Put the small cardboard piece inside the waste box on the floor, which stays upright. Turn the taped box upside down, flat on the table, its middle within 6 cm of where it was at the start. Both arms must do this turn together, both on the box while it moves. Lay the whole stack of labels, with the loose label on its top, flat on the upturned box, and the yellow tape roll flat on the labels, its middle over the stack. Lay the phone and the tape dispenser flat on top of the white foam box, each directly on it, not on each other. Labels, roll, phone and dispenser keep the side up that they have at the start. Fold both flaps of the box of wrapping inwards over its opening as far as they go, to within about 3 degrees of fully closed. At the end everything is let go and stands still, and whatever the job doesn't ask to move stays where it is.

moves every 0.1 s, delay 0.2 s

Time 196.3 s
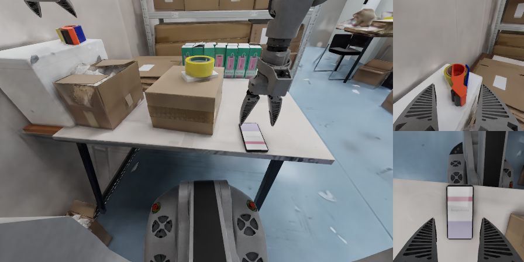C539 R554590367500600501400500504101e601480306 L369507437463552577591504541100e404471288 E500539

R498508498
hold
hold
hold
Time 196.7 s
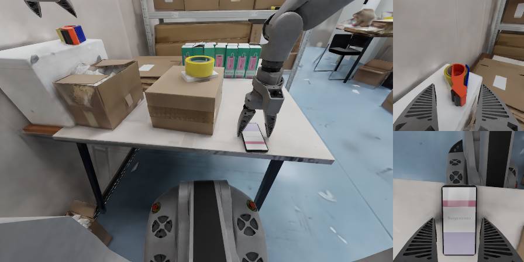C539 R553600366500600500400500504101e601484309 L369507437463552577591504541100e404471289 E500539

hold
R499500501
hold
R499501501
R499502501
R500503501
R500503501
R500502501
R500502500
R500503500
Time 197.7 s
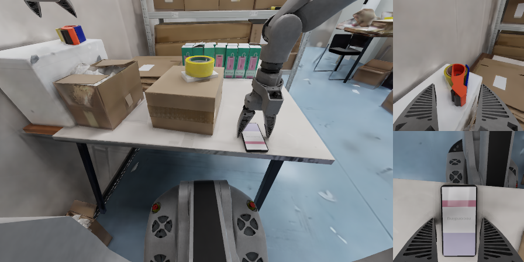C539 R553601366500600500400500504101e601485309 L369507437463552577591504541100e404471289 E500539

R500503500
R500503500
R500500500
hold
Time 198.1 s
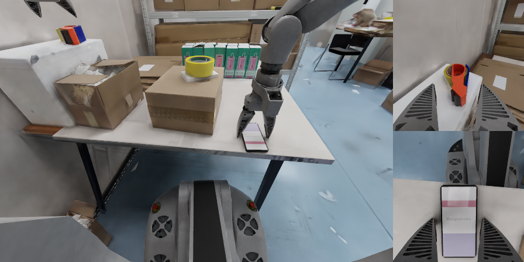C539 R553602366500600500400500504101e601485309 L369507437463552577591504541100e404471289 E500539

R500499500
R500498500
R500498499
R500498499
R501497500
R501495500
R501496500500500500460
R501498500500500500460
R501499500500500500460
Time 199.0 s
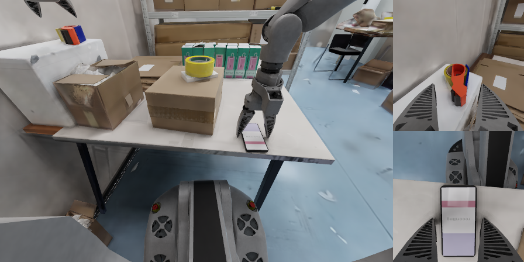C539 R553601365500600500400500504092e601484309 L369507437463552577591504541100e404471288 E500539

R501499500500500500460
R501499500500500500460
R501499500500500500460
R501488500
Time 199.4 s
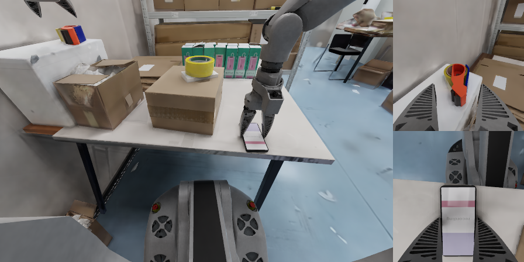C539 R553601365500600500400500504075e601484309 L369507437463552577591504541100e404471288 E500539

R501477500
R500459501
R500446501
R500439502
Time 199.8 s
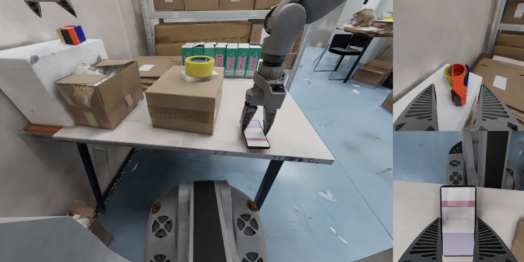C539 R553596365499600500400499504075e601482308 L369507437463552577591504541100e404471288 E500539

R501439503
R501464503
R501487503
hold
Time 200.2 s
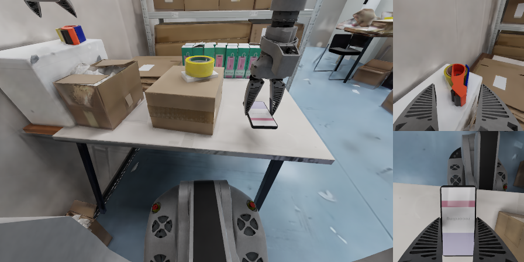C539 R552573365499600500400499504075e599474303 L369507437463552577591504541100e404471288 E500539

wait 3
R496497501500502501490e499498499
R483488504502507505490e499493495
R467475511505513510490e500485488
R454462515506519515490e500479481
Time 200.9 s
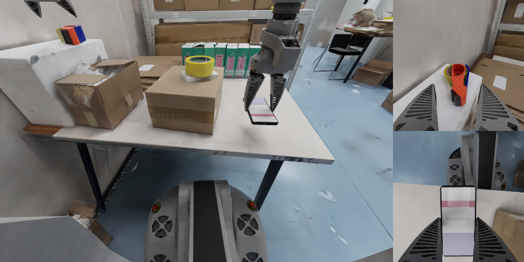C539 R552571365499600500400499505075e599472303 L369507437463552577591504541100e404471288 E500539

R449450520507524518490e500475476
R452442523507527519490e500473472
R459438524507528519490e500473469
R469438524506529518490e500474467
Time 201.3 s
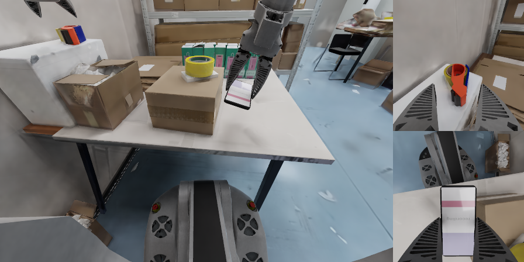C539 R533555370477597510409475533075e599464295 L369507437463552577591504541100e404471289 E500539

R480443521504527517490e500478468
R490452517503524514490e500482471
R496464512502519510490e500487477
R499478507502511506490e500492485
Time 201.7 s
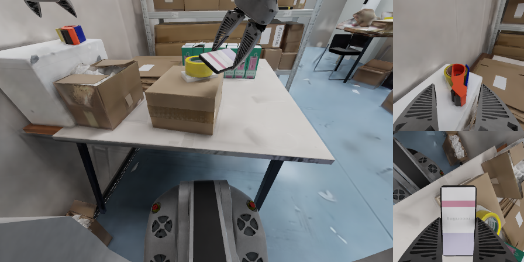C539 R521532378461588527437453562075e599455284 L369507437463552577591504541100e404471289 E500539

R500491504501505502490e500496493
R500498502
hold
hold
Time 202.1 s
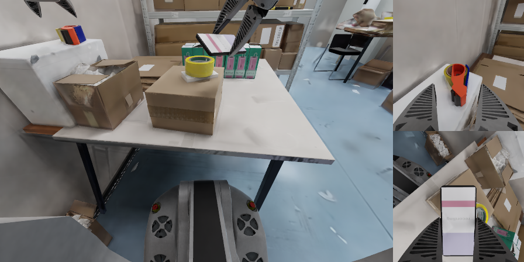C539 R521525381459584534450448569075e599452278 L369507437463552577591504541100e404471288 E500539

hold
L506498501500502500500e499500499
L523493503501505501500e499498497
L545487505502510503500e499495494
L569479505502515504500e500492491
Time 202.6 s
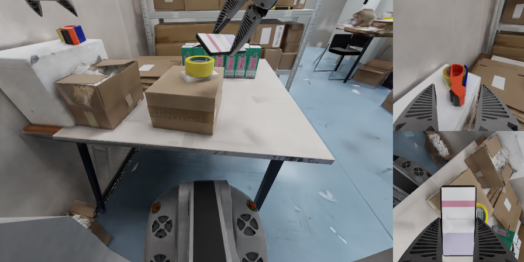C539 R520524381459584534450448569075e599452278 L372506437464551578592504539100e404471288 E500539

L590473502503520505500e501489489
L607473494503524507500e500488487
L619473483503526508500e500487484
L625477469503527510500e500486482
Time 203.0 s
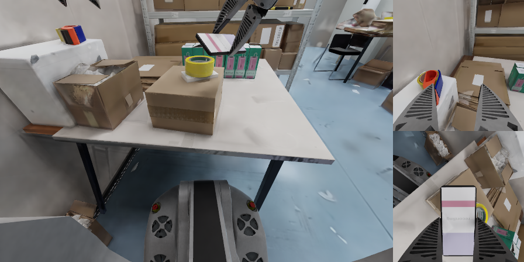C539 R520524381459584535450447569075e599452278 L401499439480548586598509518100e404468285 E500539

L628486455503529512500e500486481
L626496442502530513500e500486479
L616505432502528514500e500487479
L604514424502527515500e500488479
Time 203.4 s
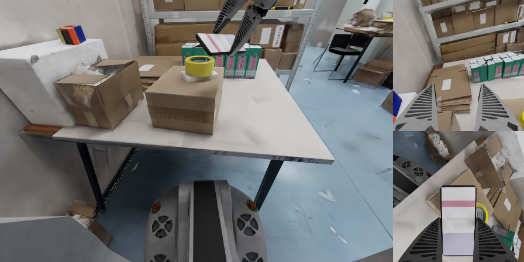C539 R520525381459584534450448569075e599452278 L445492429504544590597521485100e404463279 E500539

L591525418501526515500e500489479
L574531419500524515500e500490480
L557534424500521514500e500492482
L542535432500517513500e500493484
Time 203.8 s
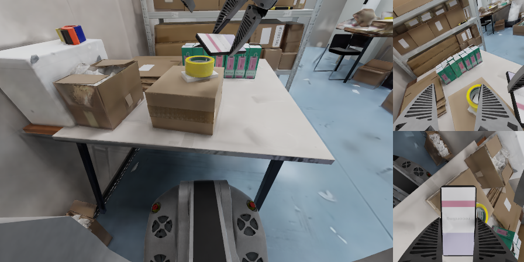C539 R520525381459584534450448569075e599452278 L491500396531548582575540448100e404458270 E500539

L529532444500514511500e500495487
L519526457500510509500e500496490
L509516475500506505500e500498494
L503507489500503502500e500499497
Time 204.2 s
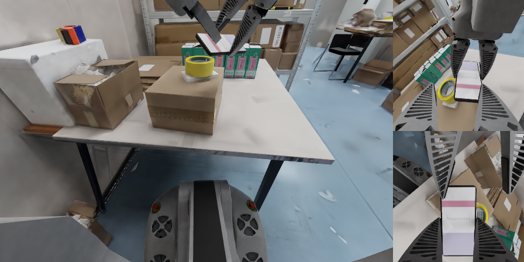C539 R520525381459584534450448569075e599452278 L508513372540555574554550433100e404456264 E500539

L501501498
hold
hold
hold
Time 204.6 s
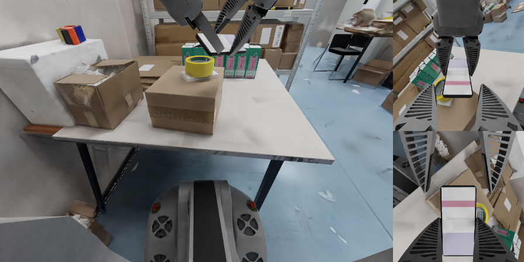C539 R520525381459584534450448569075e599452278 L509516367541556572550552431100e404455263 E500539

L505505510e506498509
L515518527e516497527
L518524530e519498533
L511519516e512500521
L503508504
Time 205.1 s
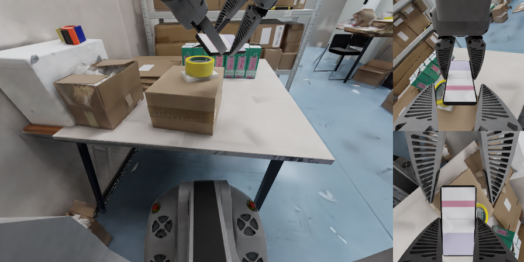C539 R520525381459584534450448569075e599452278 L512519373541555572550553431100e407455267 E500539

L500502502
hold
hold
L500500501500500500460
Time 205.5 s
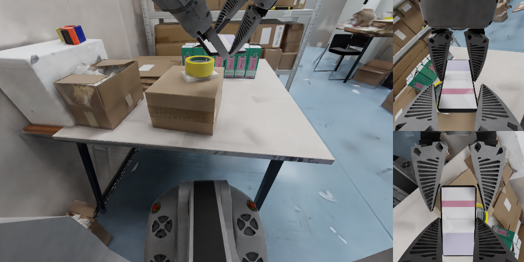C539 R520525381459584534450448569075e599452278 L514523376542556572550552431100e409455272 E500539

L500500501500500500460
L500500500500500500460
L499500501500500500460
L499500501500500500460
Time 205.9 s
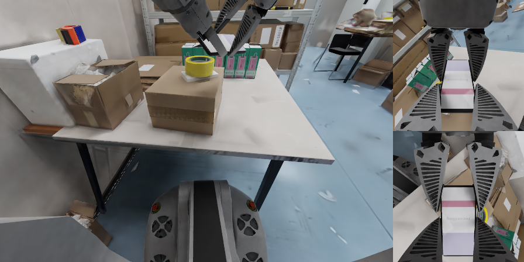C539 R520524381459584535451447569075e599452278 L514523376542556572550552431079e409455272 E500539

L499500501500500500460
hold
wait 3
R500500499500499500526
R500500499500499500526
